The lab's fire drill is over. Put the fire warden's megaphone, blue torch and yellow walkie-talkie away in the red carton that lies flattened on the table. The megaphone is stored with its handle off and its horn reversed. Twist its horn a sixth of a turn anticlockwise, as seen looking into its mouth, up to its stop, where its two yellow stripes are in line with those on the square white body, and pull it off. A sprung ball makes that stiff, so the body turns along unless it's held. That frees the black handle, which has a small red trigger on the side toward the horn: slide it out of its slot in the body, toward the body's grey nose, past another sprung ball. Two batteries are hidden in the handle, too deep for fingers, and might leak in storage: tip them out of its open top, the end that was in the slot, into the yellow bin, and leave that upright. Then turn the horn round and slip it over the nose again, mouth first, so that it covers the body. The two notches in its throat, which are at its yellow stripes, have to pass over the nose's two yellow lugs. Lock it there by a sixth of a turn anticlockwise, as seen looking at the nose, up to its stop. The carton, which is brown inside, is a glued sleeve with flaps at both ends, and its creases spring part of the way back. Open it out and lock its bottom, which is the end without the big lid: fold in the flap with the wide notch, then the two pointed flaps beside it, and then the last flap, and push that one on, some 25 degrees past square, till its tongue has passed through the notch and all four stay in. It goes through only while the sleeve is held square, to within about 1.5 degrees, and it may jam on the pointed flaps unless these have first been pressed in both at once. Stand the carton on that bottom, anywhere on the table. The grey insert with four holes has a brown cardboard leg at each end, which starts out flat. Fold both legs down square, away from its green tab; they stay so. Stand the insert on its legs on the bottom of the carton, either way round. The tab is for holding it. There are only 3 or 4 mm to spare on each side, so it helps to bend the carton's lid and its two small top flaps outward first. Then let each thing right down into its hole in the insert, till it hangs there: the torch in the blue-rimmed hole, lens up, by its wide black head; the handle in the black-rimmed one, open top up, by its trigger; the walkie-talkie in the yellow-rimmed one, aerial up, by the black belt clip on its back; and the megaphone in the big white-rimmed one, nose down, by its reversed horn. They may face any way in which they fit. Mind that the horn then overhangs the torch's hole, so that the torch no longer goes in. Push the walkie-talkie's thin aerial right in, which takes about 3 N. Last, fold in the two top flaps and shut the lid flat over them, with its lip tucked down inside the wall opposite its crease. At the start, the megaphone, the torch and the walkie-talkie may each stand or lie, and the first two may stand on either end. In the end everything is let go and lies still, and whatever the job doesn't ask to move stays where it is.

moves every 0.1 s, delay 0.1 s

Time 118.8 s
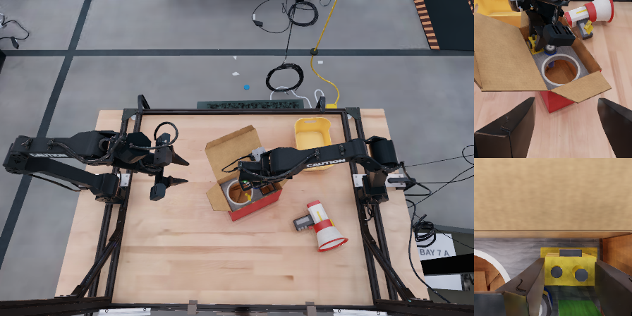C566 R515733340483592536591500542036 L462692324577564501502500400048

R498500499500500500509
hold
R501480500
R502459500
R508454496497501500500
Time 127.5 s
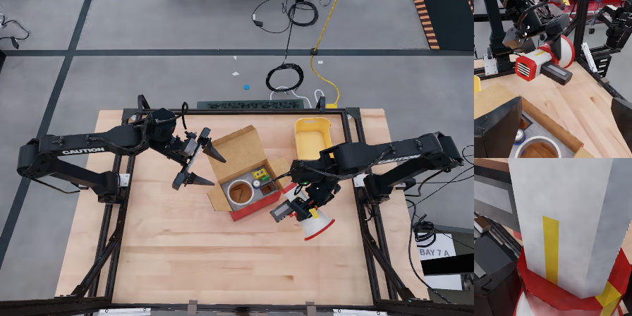C566 R546712299477589460569544558067 L486683320586530460459496409069

R476478505507490510490 L519492497498510491505
R481481504505492508490 L515494497498508493500
R480482504506492508490 L506498499499503497500
R475479505507491510490
R480483504505493509490
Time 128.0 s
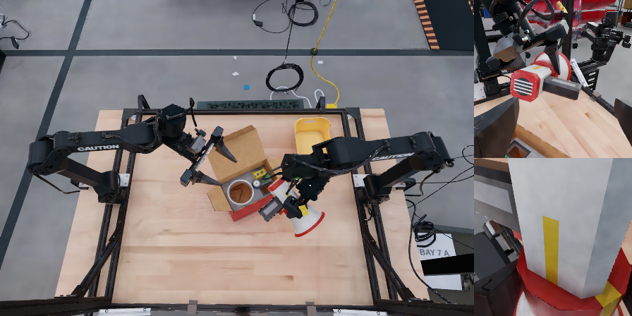C566 R536704300471589465554546571067 L492681319584521450449499414073

R480487505506492509490
R475488505507491510490
R480489504506493508490
R483492504505493507490
R481494504505493508490
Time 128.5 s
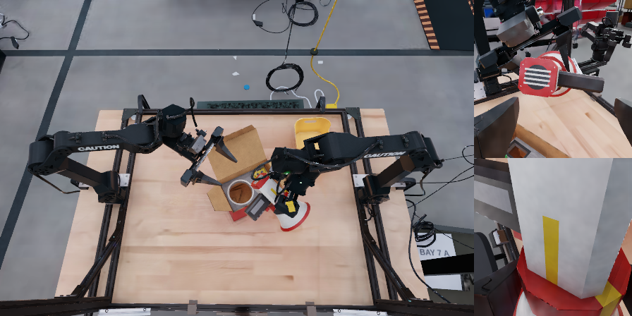C566 R526699303463588469536544582067 L492681319584521450449499414073

R480494504505493509490
R487495502503496506490
R490496501503497504490
R490497501503496504490
R490497502503496504490
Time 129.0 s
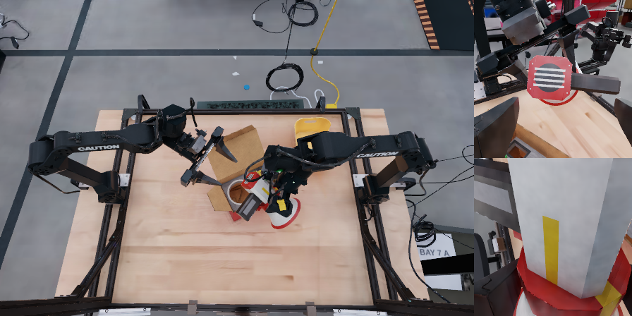C566 R519698304458586471525541588067 L492681319584521450449499414073

R491497502502497504490
R493497501501498503490
R494497501501498503490
R494497501502498503490
R494497501502498503490
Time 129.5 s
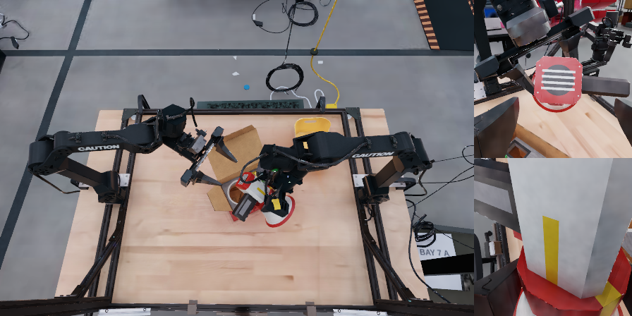C566 R516698305456585472519539590067 L492681319584521450449499414073

R494497501501498503490
R496497501501498503490
R498498500
R499497500
R500498500
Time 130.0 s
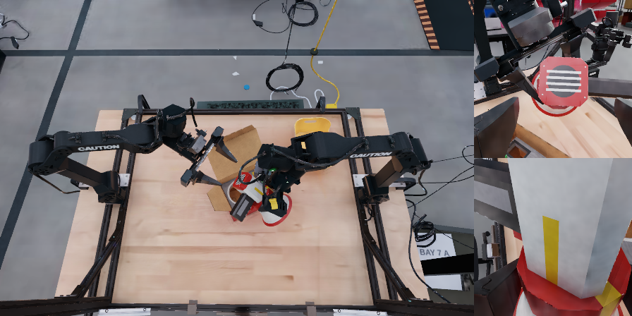C566 R514698305454585473516538591067 L492681319584521450449499414073

R499497500
R500498500
R500498500
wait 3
L509501494502501499500
L517503490503502499500
L519504490
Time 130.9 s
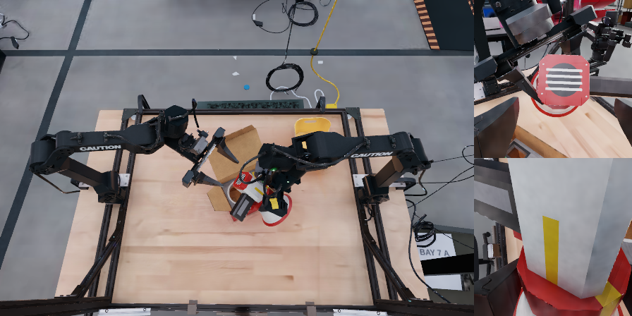C566 R514697305453584473515538591067 L494681318584521450449500414073

L515502493502501499500
L511502494
L508501495
L507501496
L506501496
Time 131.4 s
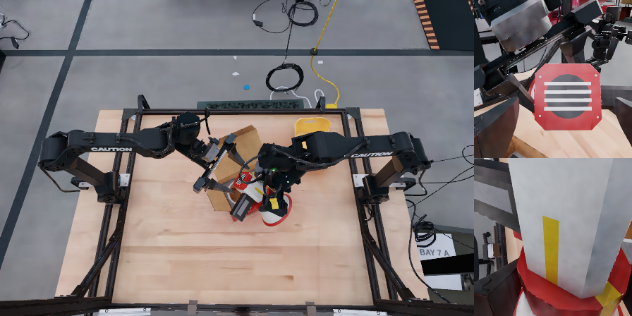C566 R514697305453584473515538591067 L500683314583522449447502415073

L505501497
L505500498
L505500497
L504500497
L504500498
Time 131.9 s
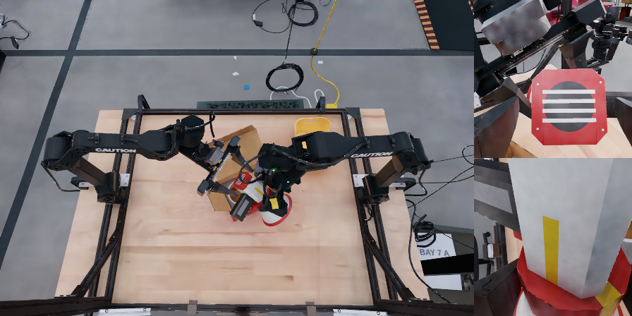C566 R514697305454584473515538591067 L503684313583522449447503415073

L502500499500500500460
L501500499500500500460
L500499500500500500460
L500500500500500500460
L500500500500500500460
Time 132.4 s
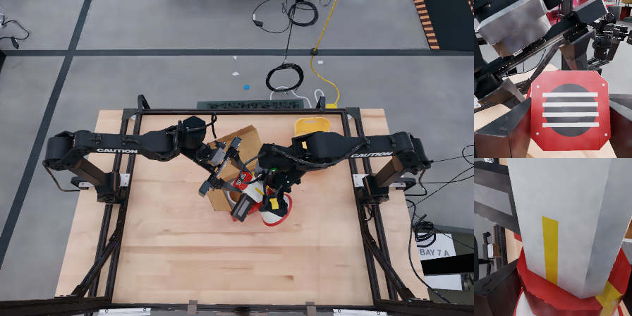C566 R514697305454584473515538591067 L504684312583522449447503415048

L500500500500500500460
hold
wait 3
R500500500500500500514
R500499500500501500514
R500499499500500500513
